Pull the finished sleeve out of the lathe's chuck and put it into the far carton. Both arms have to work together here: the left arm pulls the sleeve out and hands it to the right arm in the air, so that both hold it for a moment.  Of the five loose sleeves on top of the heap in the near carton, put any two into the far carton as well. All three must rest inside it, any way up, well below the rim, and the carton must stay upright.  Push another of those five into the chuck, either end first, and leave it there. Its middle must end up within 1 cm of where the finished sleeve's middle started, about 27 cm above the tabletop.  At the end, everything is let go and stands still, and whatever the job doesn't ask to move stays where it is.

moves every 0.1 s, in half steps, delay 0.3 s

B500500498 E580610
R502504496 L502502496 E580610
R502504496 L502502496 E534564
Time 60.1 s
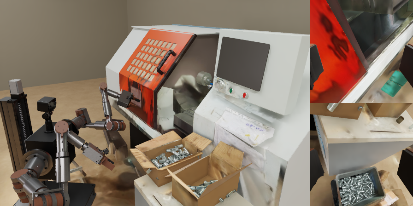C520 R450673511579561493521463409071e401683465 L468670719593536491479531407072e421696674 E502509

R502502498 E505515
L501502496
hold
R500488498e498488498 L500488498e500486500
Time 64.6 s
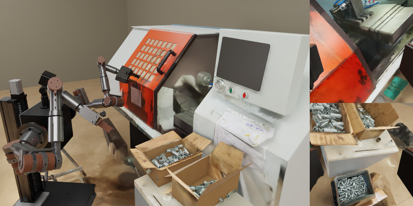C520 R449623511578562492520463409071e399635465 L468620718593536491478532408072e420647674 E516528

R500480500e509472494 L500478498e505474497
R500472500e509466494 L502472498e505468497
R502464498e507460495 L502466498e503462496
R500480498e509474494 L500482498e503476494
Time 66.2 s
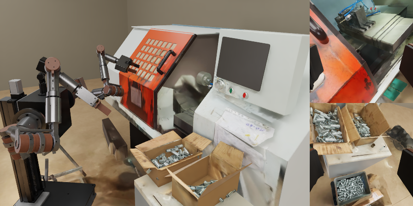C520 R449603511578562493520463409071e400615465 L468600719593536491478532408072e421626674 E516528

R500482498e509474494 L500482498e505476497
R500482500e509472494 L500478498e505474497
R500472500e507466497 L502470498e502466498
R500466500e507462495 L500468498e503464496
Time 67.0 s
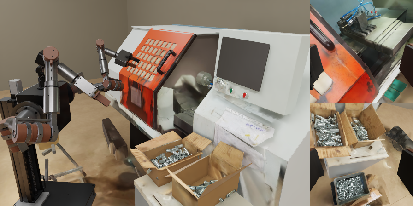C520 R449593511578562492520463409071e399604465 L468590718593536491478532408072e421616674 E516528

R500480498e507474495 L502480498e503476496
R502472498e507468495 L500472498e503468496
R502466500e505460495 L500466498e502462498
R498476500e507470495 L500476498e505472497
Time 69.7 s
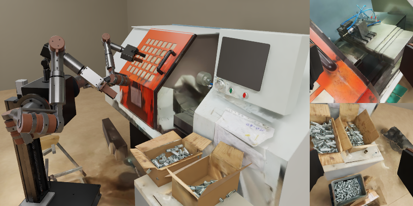C520 R458583507578562491519463409071e407594463 L481580715593536489477532408072e432606671 E516528

B520500496
B519500496
B519499496
B519499495
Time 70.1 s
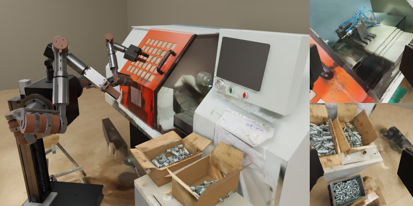C520 R462583505578562490518463409071e411594461 L487580713593536488476532408072e438606670 E516528

B519499495
B519499495
B519499495
B519499495
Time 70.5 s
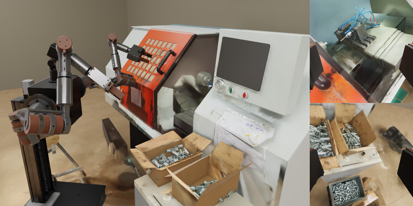C520 R466583504578562489517463409071e415594460 L492580711592536487475532408072e443606668 E516528

B519499496
B520499496
B520499495
B520499495
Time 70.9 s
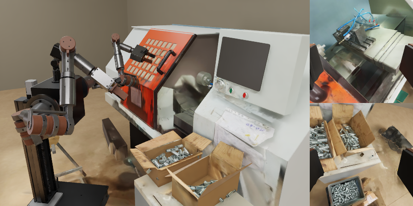C520 R470583502578562489516463409071e418594459 L498580709592536487474532409072e449606666 E516528

B519499495
B519499495
B519499496
B519500496
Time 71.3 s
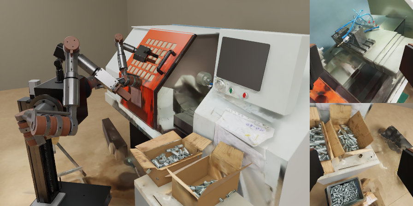C520 R474583500578562488515463408071e422594457 L504580706592536486474532409072e454606665 E516528

B519500496
B519499495
B519499495
B519499495
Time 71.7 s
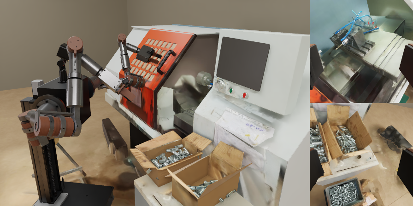C520 R478583498578562487515463408071e425594456 L510580704592536485473532409072e459606663 E516528

B520499495
B520499496
B520499496
B519499495
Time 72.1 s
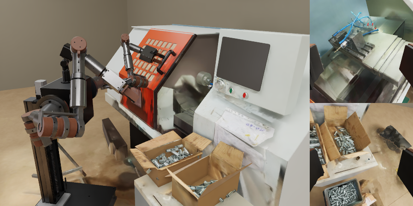C520 R481583496578562487514463408071e429594454 L515580702592536484472532409072e465606661 E516528

B519499495
B519499495
B519499495
B519499496
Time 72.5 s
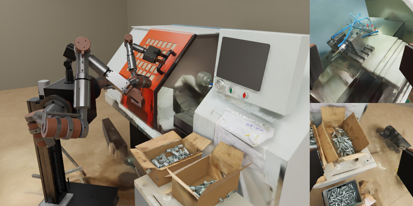C520 R485583494577562486513463408071e432594453 L521580700592536483471532410072e470606659 E516528

B519499496
B519499495
B520499495
B520499495
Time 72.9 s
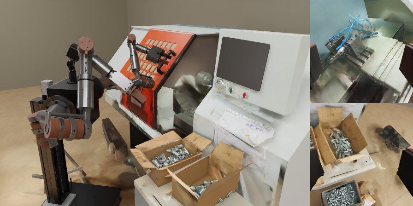C520 R489583492577562485512463408071e435594451 L527580697592536483470532410072e475606657 E516528

B520499495
B519500495
B519500496
B519499496
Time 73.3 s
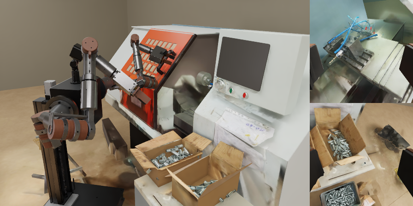C520 R493583490577562484511463408071e439594449 L532580695591536482470532410072e481606655 E516528

B519499495
B520499495
B520499495
B520499496
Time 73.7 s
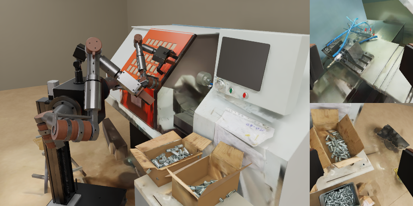C520 R497583488577562484511463408071e442594448 L538580692591536481469532410072e486606653 E516528

B519499496
B519499496
B519499495
B519499495
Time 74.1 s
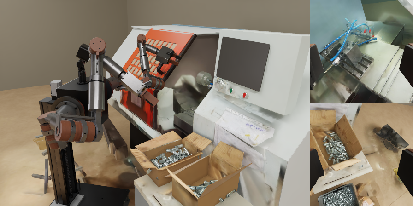C520 R501583485577562483510463408071e446594446 L544580690591536480468532411072e491606651 E516528

B519499495
B519499495
B519499495
B520499495
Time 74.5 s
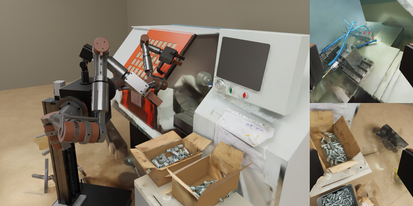C520 R504583483577562482509463408071e449594444 L549580687591536479467532411072e496606649 E516528

B520500496
B520500496
B519500496
B519499496
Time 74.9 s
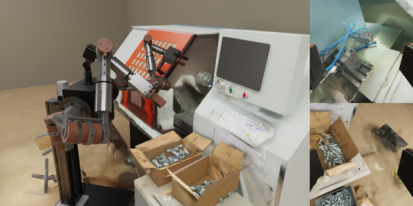C520 R508583481577562482508463408071e453594443 L555580685591536478466532411072e502606647 E516528

B519499495
B519499495
B520499495
B520499495
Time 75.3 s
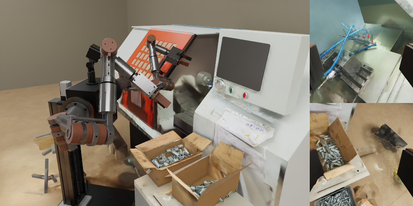C520 R512583479576562481507463407071e456594441 L560580682591536478466532412072e507606645 E516528

B515499496
B509499498
hold
hold
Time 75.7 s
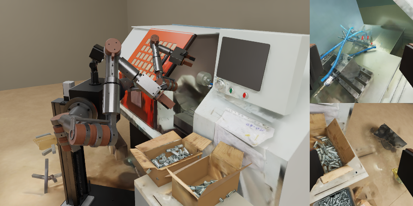C520 R515583477576562481506463407071e459594440 L565580680590536477465532412072e511606643 E516528

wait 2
L504502504500498502500e502498502
L509508518498496506500e504494504
L517518537496492512500e506486508
L522528553495486518500e508480512
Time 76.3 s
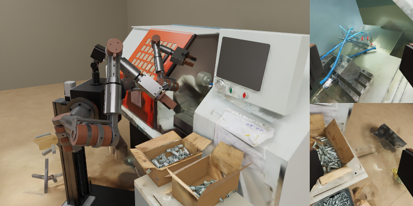C520 R517583476576562480506463407071e460594439 L567580679590536477465532412072e514606642 E516528

L526538567495482524500e512476516
L526546579495480528500e513470522
L524556587495480532500e515464526
L521566591497482538500e515460532
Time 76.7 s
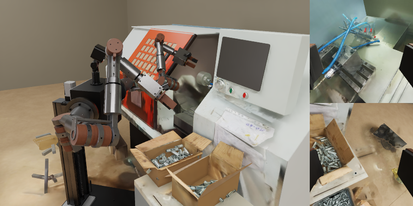C520 R517583476576562480506463407071e460594439 L571585688587546483469525408072e515603644 E516528

L515572592501484542500e515456536
L507574594505486544500e515456538
L501574592507490544500e515456542
L499572590509496544500e515456546
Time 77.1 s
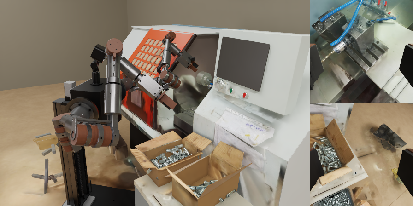C520 R517583476576562480506463407071e460594439 L576596705576564493477517404072e518596649 E516528

L498566584513502544500e515456550
L500558580517508541500e513458550
L508548574517514537500e510458552
L516540568519520535500e510458556
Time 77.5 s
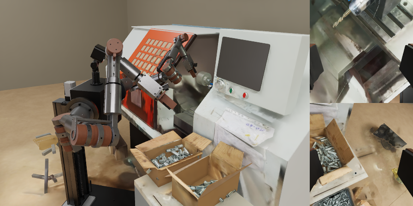C520 R517583476576562480506463407071e460594439 L576615728546589505479516404072e521585660 E516528

L528530563519526529500e508462556
L540518555519530523500e508466556
L553510550520532517500e506470554
L563502542520534511500e505472550
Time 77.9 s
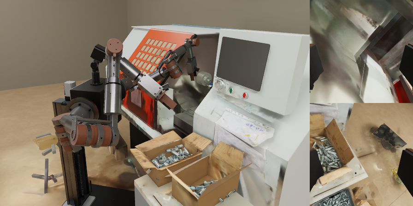C520 R517583476576562480506463407071e460594439 L579625745521597515462522410072e524577671 E516528

L567494532520534505500e503476546
L571488522516532500500e501478544
L572484516514530498500e503482542
L568480510514526496500e501486536
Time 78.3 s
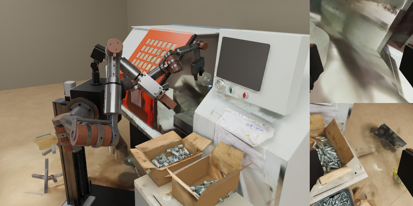C520 R517583476576562480506463407071e460594439 L589626755515596526441529425072e525571682 E516528

L558480506512522494500e501488530
L548482501508518494500e501492524
L536484501504512496500e501496518
L520492501502506498500e502498512
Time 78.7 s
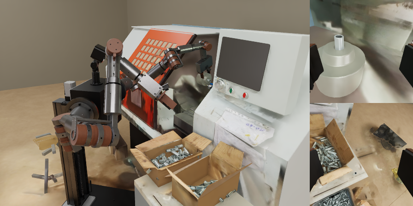C520 R517583476576562480506463407071e460594439 L606622760523591534425540446072e525567691 E516528

L506498500e498498502
hold
hold
hold
